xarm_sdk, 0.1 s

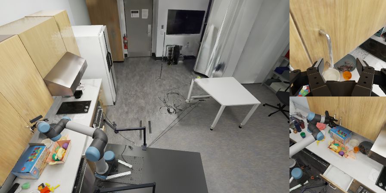R 597 -170 796, 64 -60 -47, -68 -73 0, 60. Camera -315 737 1821, -7 -76 -65, -100 9 0
arm.set_servo_cartesian([596.8, -169.9, 795.7, 179.8, -61.9, -43.1])
arm.set_gripper_position(600)

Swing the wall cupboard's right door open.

arm.set_servo_cartesian([616.6, -189.1, 782.2, 179.8, -62.0, -43.0])
